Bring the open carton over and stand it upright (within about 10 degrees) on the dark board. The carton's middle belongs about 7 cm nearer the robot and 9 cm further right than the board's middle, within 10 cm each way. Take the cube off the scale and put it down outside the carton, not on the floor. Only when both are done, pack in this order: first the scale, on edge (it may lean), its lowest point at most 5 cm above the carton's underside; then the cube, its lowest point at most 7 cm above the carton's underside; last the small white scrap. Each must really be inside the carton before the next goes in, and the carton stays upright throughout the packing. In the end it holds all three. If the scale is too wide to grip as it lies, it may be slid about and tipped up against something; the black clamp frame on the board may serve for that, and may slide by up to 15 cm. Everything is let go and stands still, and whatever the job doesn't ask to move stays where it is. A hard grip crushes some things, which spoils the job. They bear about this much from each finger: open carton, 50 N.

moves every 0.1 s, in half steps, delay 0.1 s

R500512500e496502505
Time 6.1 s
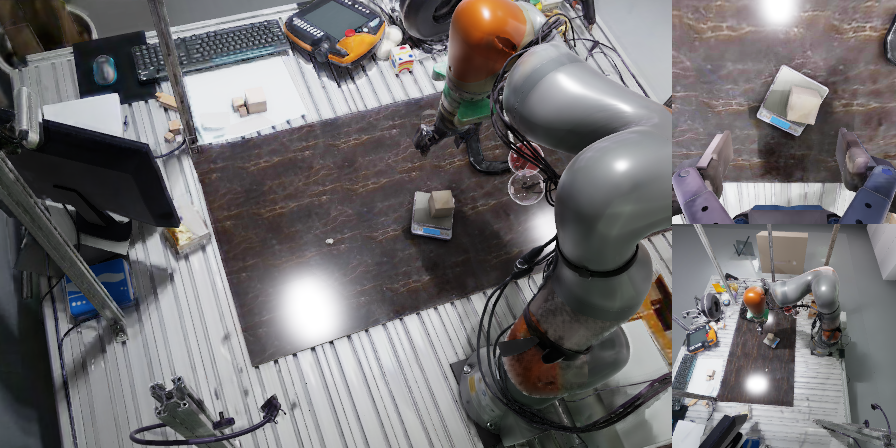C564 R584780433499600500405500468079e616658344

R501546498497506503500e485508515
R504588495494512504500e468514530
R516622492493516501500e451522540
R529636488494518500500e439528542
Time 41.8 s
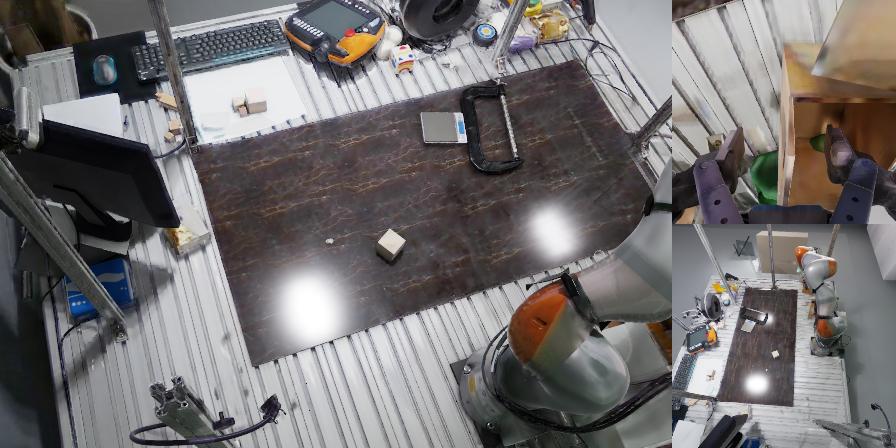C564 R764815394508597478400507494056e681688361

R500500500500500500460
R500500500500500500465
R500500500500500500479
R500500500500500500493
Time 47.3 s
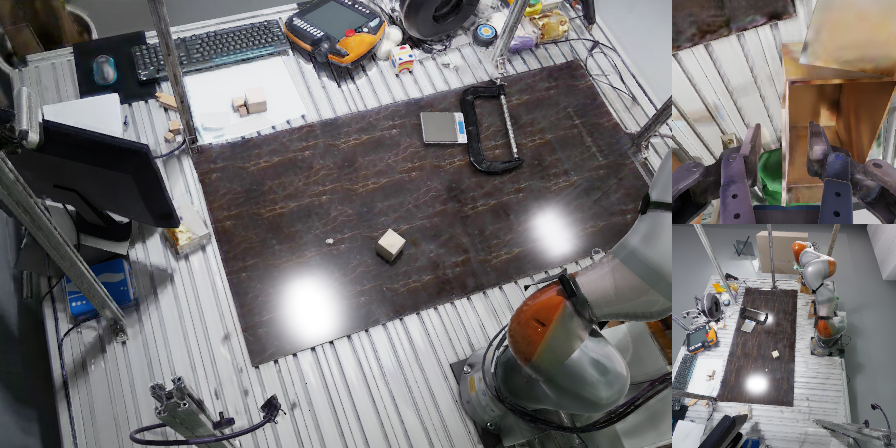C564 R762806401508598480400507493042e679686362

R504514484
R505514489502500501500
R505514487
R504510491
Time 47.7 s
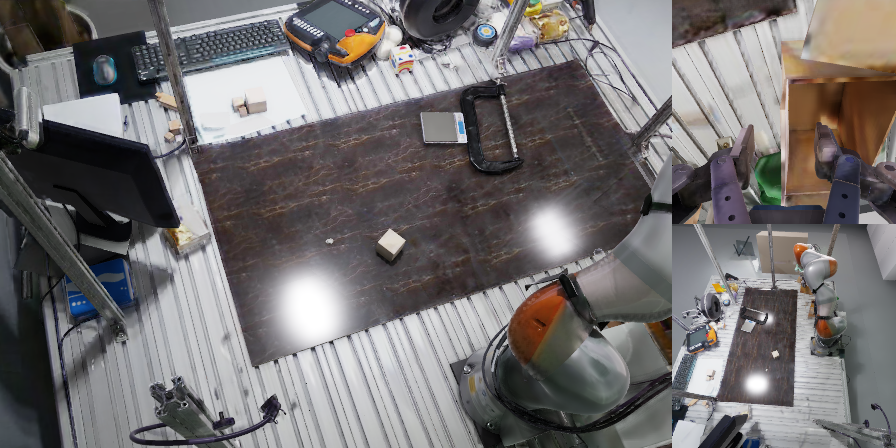C564 R762809399508598482401507493048e679686361

R502510494502500501507
R502512494502500501507
R502512490502500501506
R503512493
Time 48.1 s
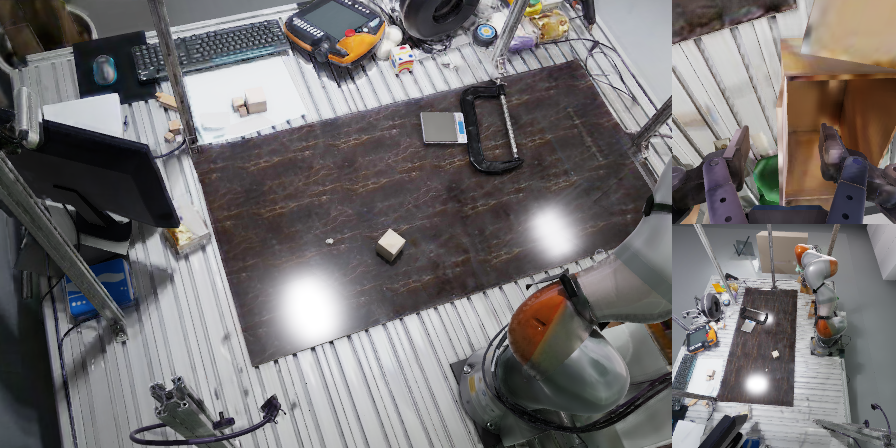C564 R763811398508598482400507493055e680686360

R500510494
R502508494
R502508494
R502508494
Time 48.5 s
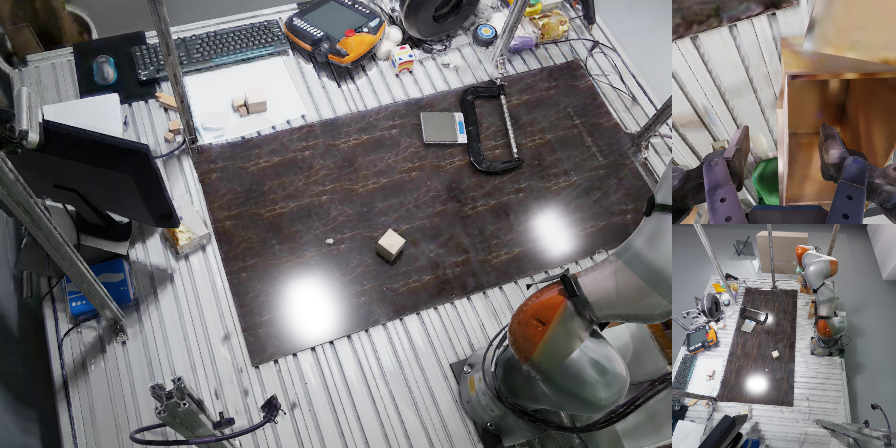C564 R763813397508598483401507493055e680686360

R502508496
R502506496
R502506496
R502506496
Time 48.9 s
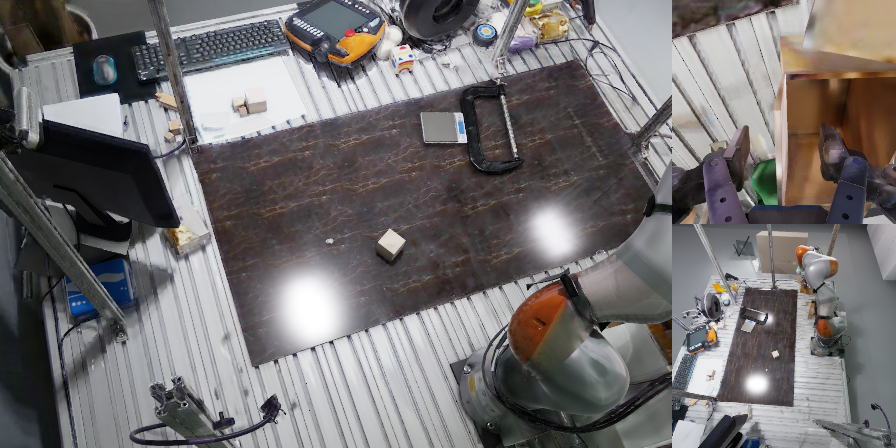C564 R763814397508598483400507493055e680686360

R502508496
R502508496
R502508496
R501506498
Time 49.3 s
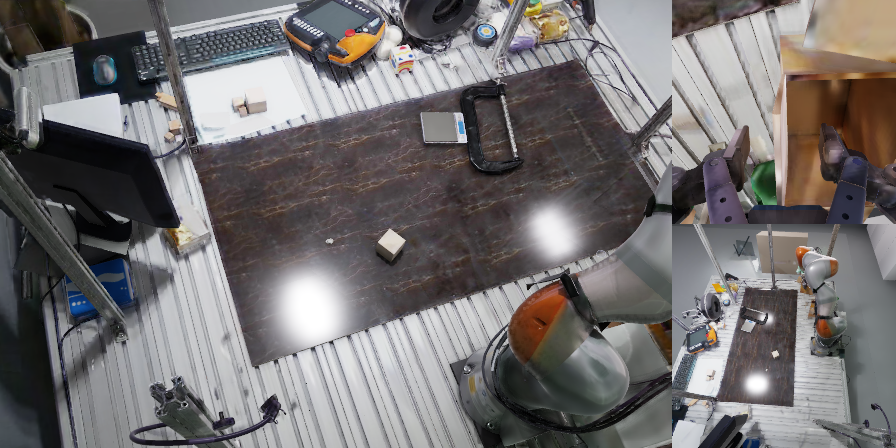C564 R763815396508598483400507493055e681686360

R501506498
R501506498
R502508496
R502508496
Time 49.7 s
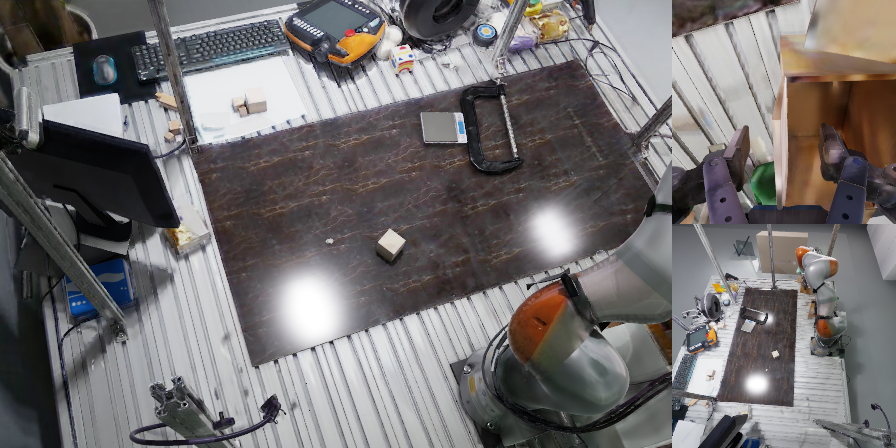C564 R763815396508598483401507493055e681687360

R502504496
hold
hold
hold
R501502498503500499460
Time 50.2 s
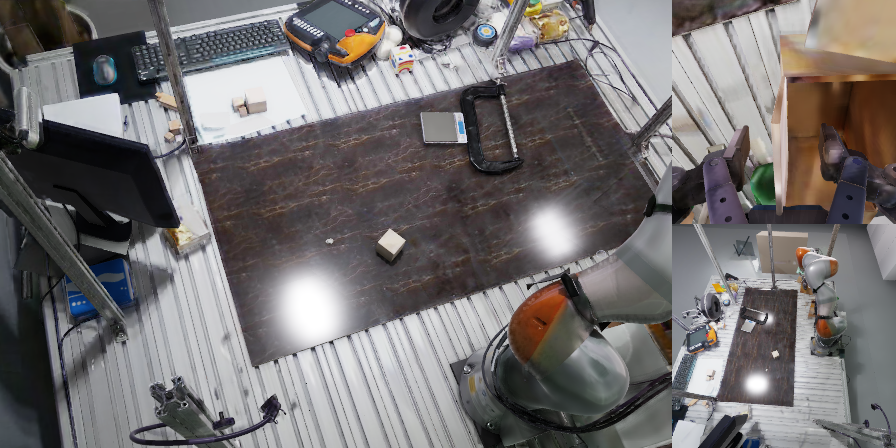C564 R763816396508598483400507493055e681687360

R500502500503500499460
R500498500500500500460
R501498503500500500463
R500500500500500500477
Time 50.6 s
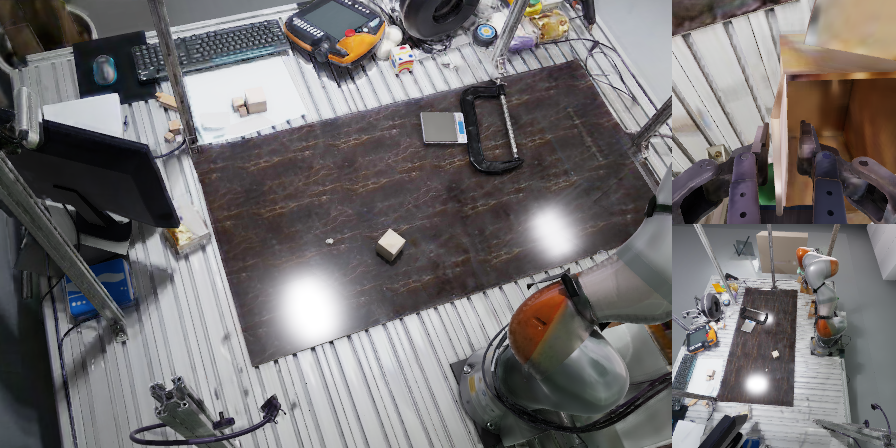C564 R763816396508598483401507493017e681686360

R498502499500500500489
hold
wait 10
R499488502
R498478504
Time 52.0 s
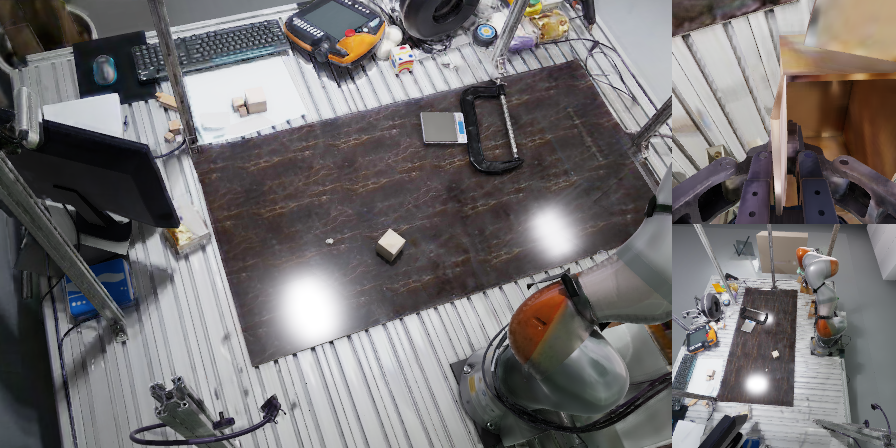C564 R763816396508598483400507493003e681686359

R499468508
R500464511
R500470511
R500474515
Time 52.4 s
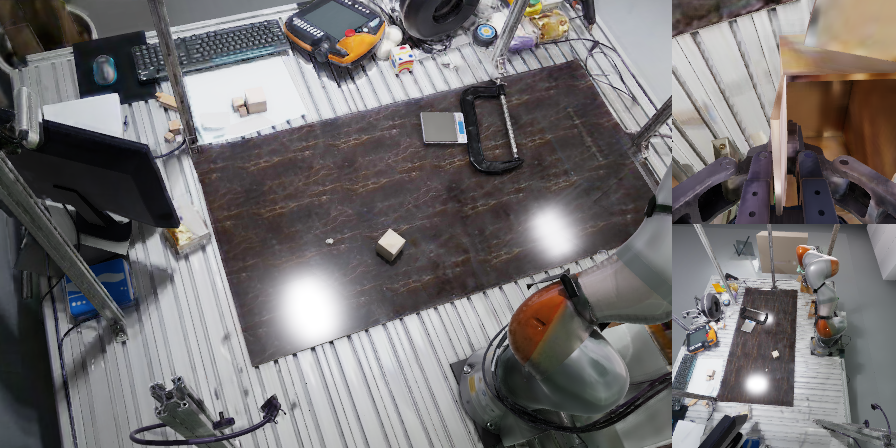C564 R763811396508598483400507493003e680685359

R497472518
R494470524
R494470524
R494470524
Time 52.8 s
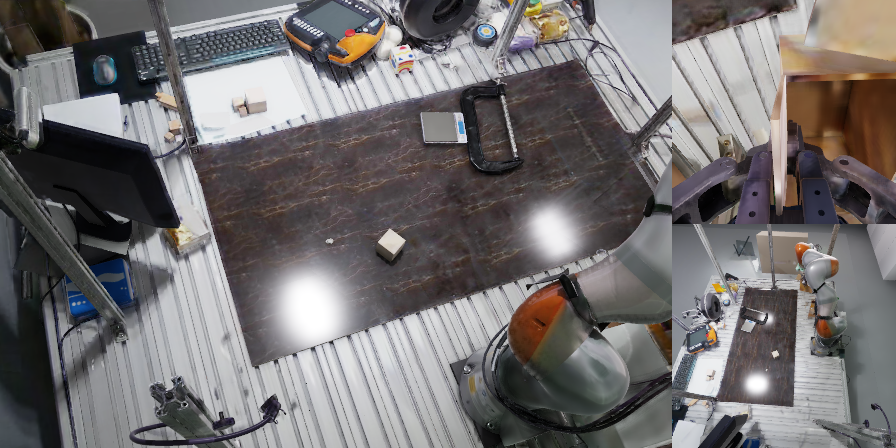C564 R762807399508598483400507493003e679684359

R495470522
R496474520
R499484513
R500492506
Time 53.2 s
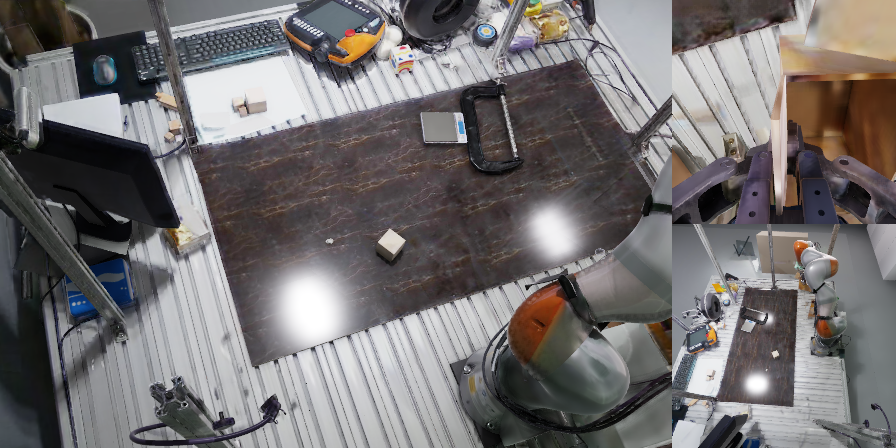C564 R761802402508598483400507493003e678684360

R498496504
R498496504
R498496504
R498496504
R499496502
hold
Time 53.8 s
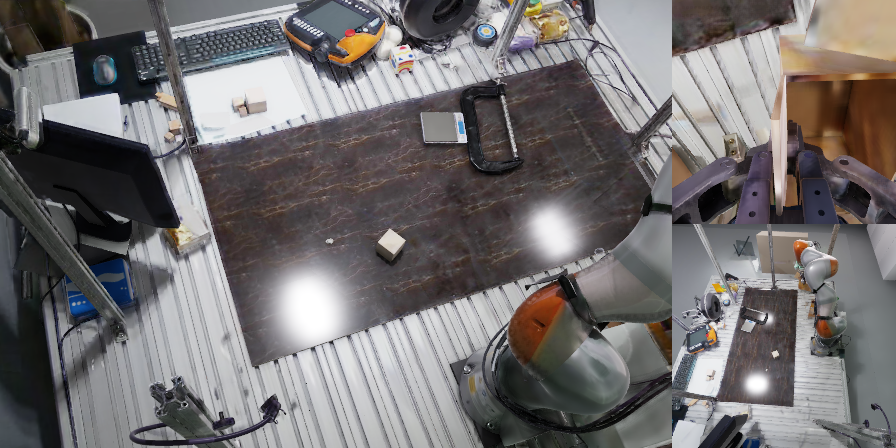C564 R761802402508598483400507493003e677684360

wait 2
R498500504e499500502
R489500511500502500497e497498503
R476502522503506499497e491496507
R462504534504510500497e484494508
R449502544504514500497e480492511
R440502551504518500497e475492513
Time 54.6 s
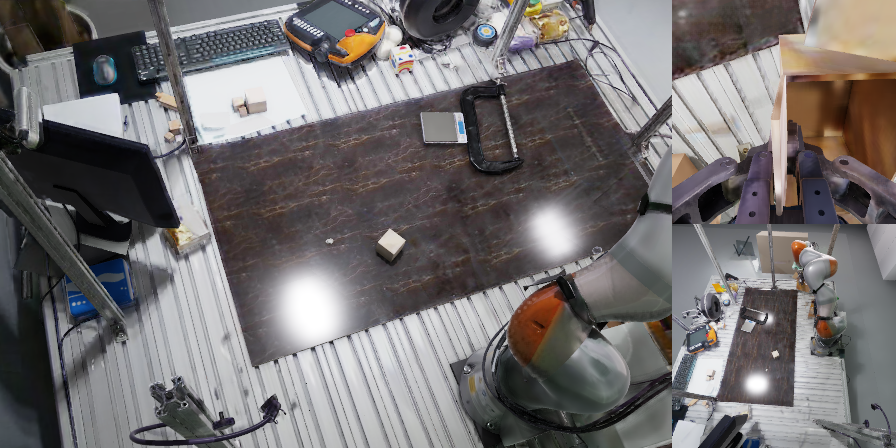C564 R756802407507599485400507500003e675683361

R427502561506518500497e470490516
R417502565506520500497e465488516
R405502567506522502497e463488515
R393502570506524502497e459486515
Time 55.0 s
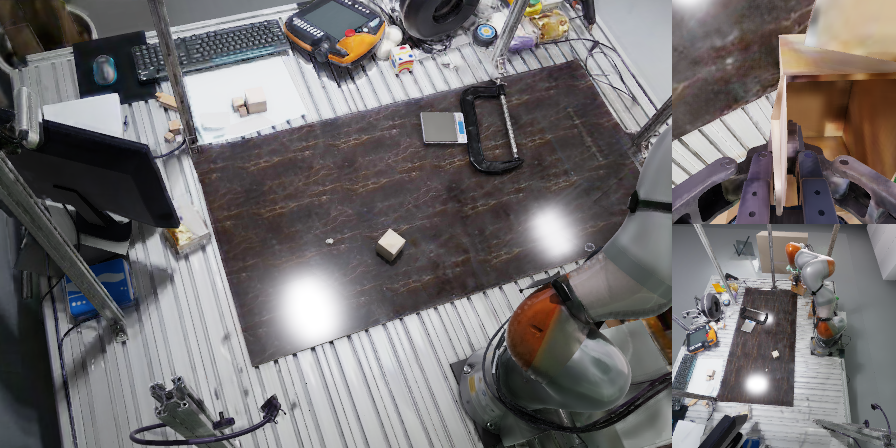C564 R741802419505599488402507516003e669681364

R385502569504528502497e455486514
R376502568504528502497e453484513
R369502565505528504497e450482510
R363502558505530504497e449482507
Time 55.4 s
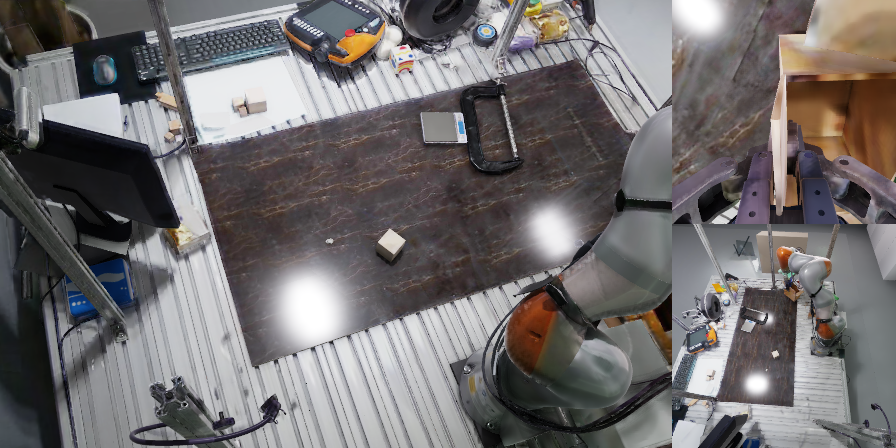C564 R718803432501599490408505538003e661678366

R362500551503530503497e448482504
R356500544500530504497e448482504
R356500540500530504497e447482502
R355500531500530504497e448482500
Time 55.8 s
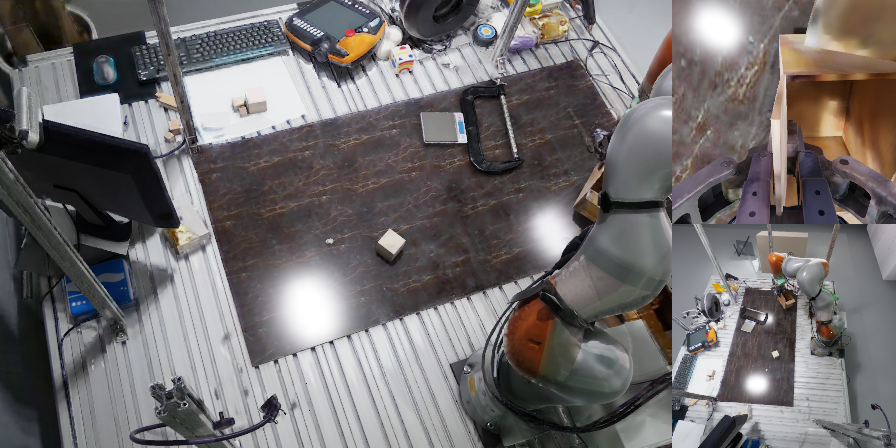C564 R691803441496600492420502561003e651675367

R356500522498530504497e450482496
R359498515497530503497e452484495
R364500510497528503497e455484494
R371500503497526503497e458484491
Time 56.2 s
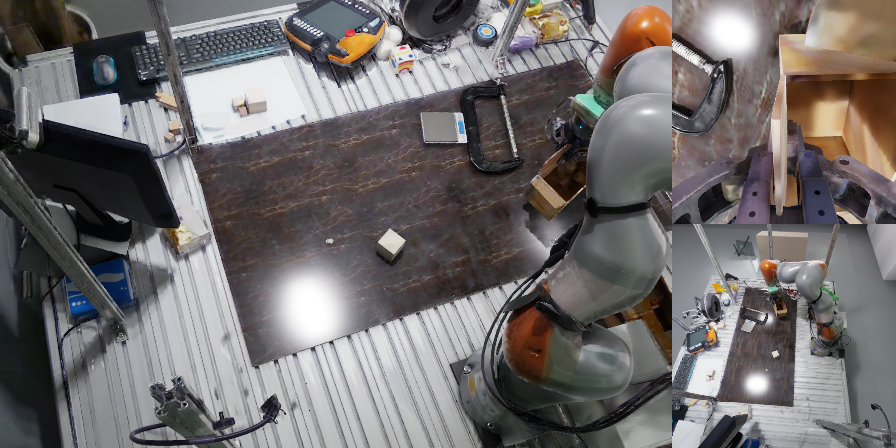C564 R664803445492599492438502578003e642672367

R378500497497524503497e461486490
R388498492497524503497e463486489
R396498489497522503497e465488490
R410498486495518502497e472490490
